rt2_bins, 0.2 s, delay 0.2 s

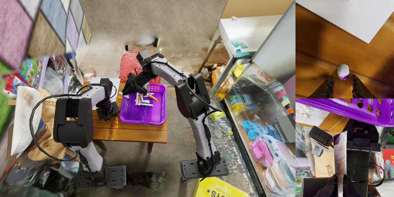R 349 109 138, -30 81 -50, -94 -34 1, 8. L 279 191 9, -8 -4 -100, 34 -94 1, 23. Camera -105 24 855, 50 -3 -87, -8 -100 -1

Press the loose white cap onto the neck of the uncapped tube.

0 128 128 128 128 128 128 251 132 127 130 128 128 128 191
